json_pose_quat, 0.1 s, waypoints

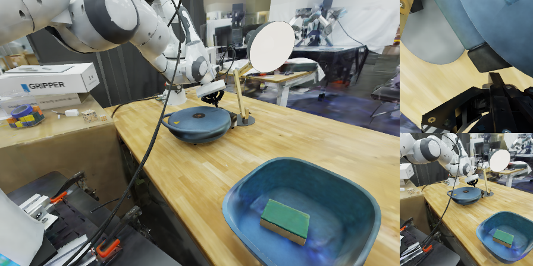R 868 25 86, 40 -9 -91, -49 82 -30, 0. Camera 65 -417 423, 72 51 -48, 55 -84 -6
{"arm": {"position": [0.868, 0.025, 0.086], "rotation": [0.181, -0.283, 0.936, -0.104], "gripper": 0.000}}

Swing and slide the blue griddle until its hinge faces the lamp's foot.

{"arm": {"position": [0.857, -0.009, 0.074], "rotation": [0.155, -0.253, 0.946, -0.129], "gripper": 0.001}}
